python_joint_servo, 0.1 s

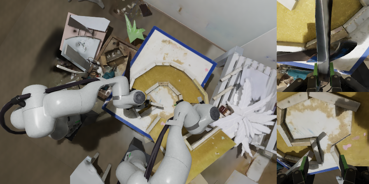R joints -2 3 -8 -126 16 119 12, 493 -343 273, -11 25 -96, -51 -84 -16, 63. L joints -5 14 -38 -126 17 125 18, 386 -17 204, -6 17 -98, -95 -32 1, 22. Camera 377 -93 1359, 7 4 -100, 53 -85 0
right.servo_j([-0.035, 0.047, -0.137, -2.205, 0.276, 2.072, 0.212])
right.gripper.move(0.063)
left.servo_j([-0.096, 0.247, -0.659, -2.191, 0.294, 2.189, 0.318])
left.gripper.move(0.022)

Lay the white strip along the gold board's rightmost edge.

right.servo_j([-0.007, 0.019, -0.121, -2.227, 0.317, 2.047, 0.484])
right.gripper.move(0.062)
left.gripper.move(0.000)
